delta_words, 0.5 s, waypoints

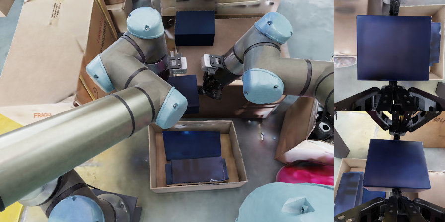R 59 641 361, -47 88 3, -4 -5 100, 2. L -76 636 355, 1 100 -1, 4 -1 -100, 0. Camera 1058, -9 91 41, 100 9 0

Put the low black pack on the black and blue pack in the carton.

R left 51 down 117 near 63 ccw 1 open 1 L left 45 down 116 near 63 ccw 1
